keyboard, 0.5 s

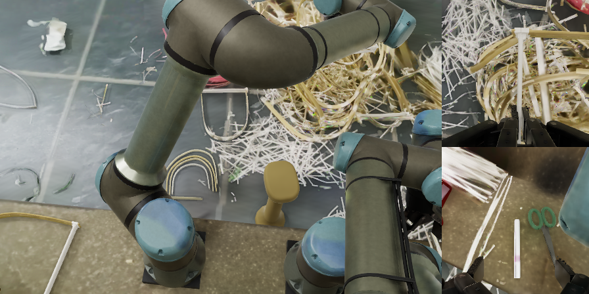R 446 931 286, 14 88 -46, -96 0 -29, 88. L 345 914 841, 0 100 0, -13 0 99, 7. Camera 1191, 0 87 50, 100 0 0

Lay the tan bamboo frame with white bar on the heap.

R> x1 L> f10 s1 x7
